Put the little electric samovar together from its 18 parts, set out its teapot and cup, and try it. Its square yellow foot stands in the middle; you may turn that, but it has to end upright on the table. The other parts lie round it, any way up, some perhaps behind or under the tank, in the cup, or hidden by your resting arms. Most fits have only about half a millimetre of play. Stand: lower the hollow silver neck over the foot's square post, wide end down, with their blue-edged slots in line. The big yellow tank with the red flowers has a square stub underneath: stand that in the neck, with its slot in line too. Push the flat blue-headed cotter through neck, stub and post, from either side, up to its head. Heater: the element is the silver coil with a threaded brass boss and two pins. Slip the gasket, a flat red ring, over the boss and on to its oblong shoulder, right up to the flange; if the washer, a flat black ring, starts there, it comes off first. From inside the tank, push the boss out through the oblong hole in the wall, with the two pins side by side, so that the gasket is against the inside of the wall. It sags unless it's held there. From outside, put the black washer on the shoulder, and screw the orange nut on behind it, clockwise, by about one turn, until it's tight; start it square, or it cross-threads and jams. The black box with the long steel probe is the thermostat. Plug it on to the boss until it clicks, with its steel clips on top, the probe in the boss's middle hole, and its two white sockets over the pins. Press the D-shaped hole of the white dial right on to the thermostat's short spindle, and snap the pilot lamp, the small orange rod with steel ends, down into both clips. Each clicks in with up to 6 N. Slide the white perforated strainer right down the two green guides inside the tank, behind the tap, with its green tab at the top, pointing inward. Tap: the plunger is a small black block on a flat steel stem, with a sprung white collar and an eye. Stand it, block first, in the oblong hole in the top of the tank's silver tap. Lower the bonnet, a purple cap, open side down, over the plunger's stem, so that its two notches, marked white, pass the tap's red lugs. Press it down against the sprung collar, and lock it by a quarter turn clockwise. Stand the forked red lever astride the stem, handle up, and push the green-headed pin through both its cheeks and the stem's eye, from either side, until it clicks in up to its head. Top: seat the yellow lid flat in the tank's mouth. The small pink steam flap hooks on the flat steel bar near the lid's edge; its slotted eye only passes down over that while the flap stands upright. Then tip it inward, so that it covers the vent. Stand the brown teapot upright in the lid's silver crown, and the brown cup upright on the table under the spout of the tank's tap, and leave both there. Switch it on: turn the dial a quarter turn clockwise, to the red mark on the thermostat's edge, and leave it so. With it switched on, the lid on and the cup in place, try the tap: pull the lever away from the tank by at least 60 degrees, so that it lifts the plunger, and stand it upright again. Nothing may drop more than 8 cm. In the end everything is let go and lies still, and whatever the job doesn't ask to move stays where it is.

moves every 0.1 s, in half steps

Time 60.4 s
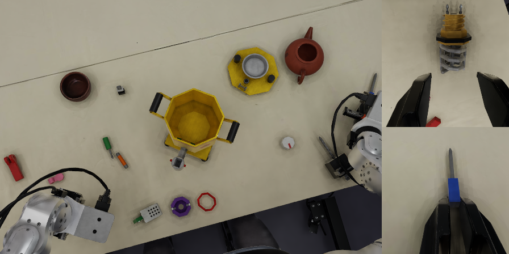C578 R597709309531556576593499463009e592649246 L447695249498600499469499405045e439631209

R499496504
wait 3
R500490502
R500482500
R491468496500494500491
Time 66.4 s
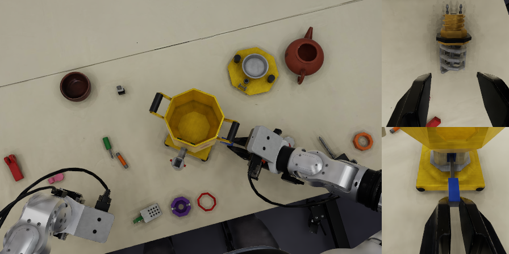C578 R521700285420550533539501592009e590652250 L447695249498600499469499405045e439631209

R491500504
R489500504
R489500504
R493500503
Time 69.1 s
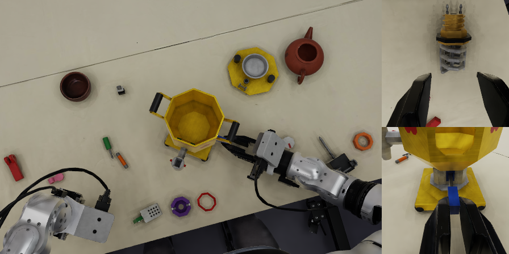C578 R518699286410521538540502592010e587662246 L447695249498600499469499405045e439631209

hold
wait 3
R496502501
R489502504
R491502504
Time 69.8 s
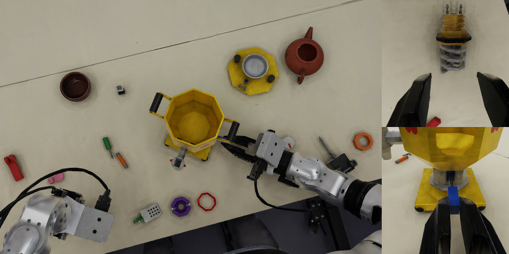C578 R518699286410521538540501592010e587662246 L447695249498600499469499405045e439631209

R500500500
R500500500
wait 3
R498500502500500498491
R498498502499500496491
R495498503
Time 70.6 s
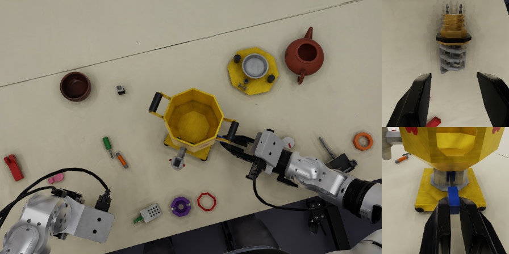C578 R517698286410522538539501592009e587662247 L447695249498600499469499405045e439631209

R495498503499500496491
hold
R496500501
R493500503
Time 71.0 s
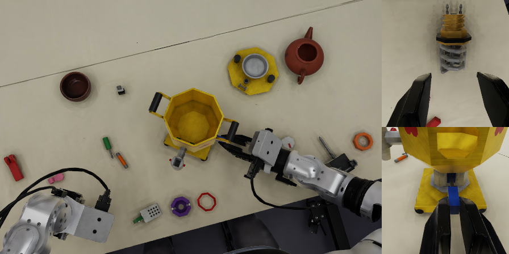C578 R516698287410523538539500592009e587662247 L447695249498600499469499405045e439631209

R489500504
R487500505
R486500507
R486500507
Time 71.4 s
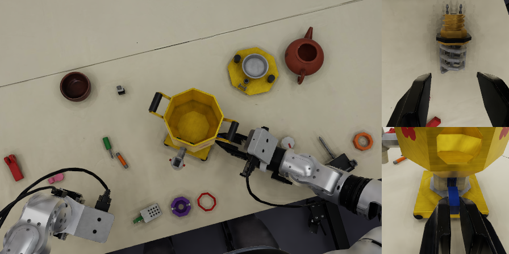C578 R514698288411524538539500592009e586662248 L447695249498600499469499405045e439631209

R486500507
R486500507
R487500505
R488500506
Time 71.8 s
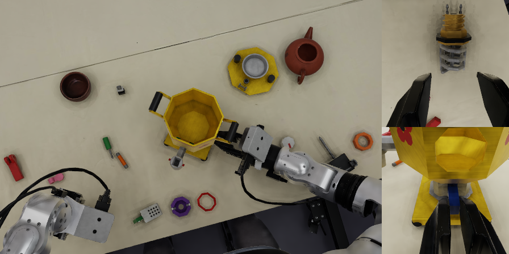C578 R512698288411524538539500592009e584663249 L447695249498600499469499405045e439631209

R488500506
R488500506
R493500505
R495500503
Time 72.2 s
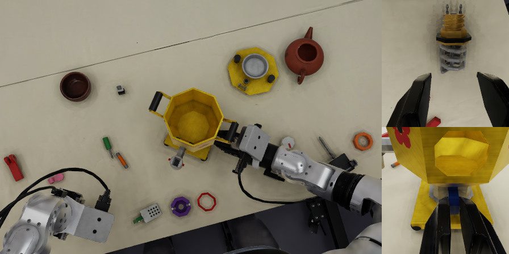C578 R511698289411524538539500592009e584664250 L447695249498600499469499405045e438631209

R500500500
hold
R500498500
hold
R500500500500500500514 L500510500
R500500500500500500510 L498522502
R509496496500500500506 L496536501
R518492494 L494544501
